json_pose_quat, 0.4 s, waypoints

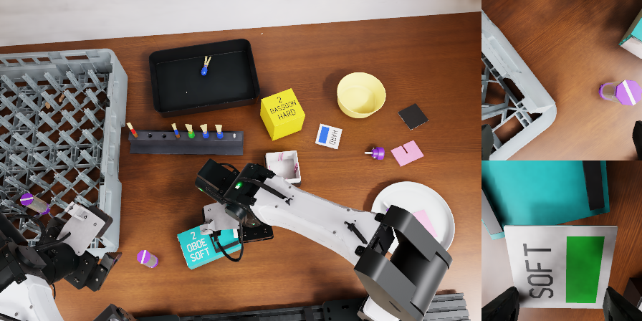R 206 -20 76, 5 -6 -100, 100 8 4, 55. L 170 283 153, 39 -29 -87, -61 -79 -2, 92. Camera 21 11 915, 36 -2 -93, -8 -100 -1
{"right": {"position": [0.206, -0.020, 0.076], "rotation": [0.037, 0.678, 0.734, -0.005], "gripper": 0.055}, "left": {"position": [0.170, 0.283, 0.153], "rotation": [0.074, 0.915, -0.315, 0.240], "gripper": 0.092}}

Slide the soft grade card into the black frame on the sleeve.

{"right": {"position": [0.206, -0.021, 0.068], "rotation": [0.037, 0.683, 0.729, -0.006], "gripper": 0.050}, "left": {"position": [0.170, 0.282, 0.153], "rotation": [0.075, 0.915, -0.316, 0.239]}}
